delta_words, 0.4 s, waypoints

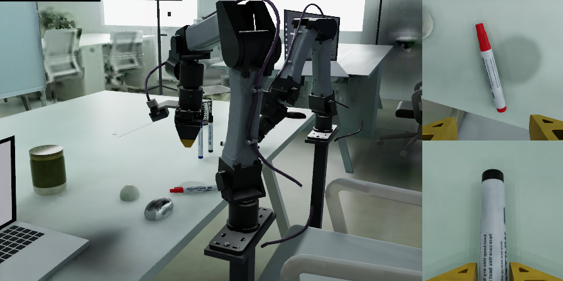R 100 455 1434, -67 70 23, 32 0 95, 15. L -57 325 1060, -7 100 4, 3 -4 100, 40. Camera 468, 0 29 96, 100 0 0

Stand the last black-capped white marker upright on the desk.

R right 1 up 18 away 1 tipnear 4 cw 2 close 15 L close 1
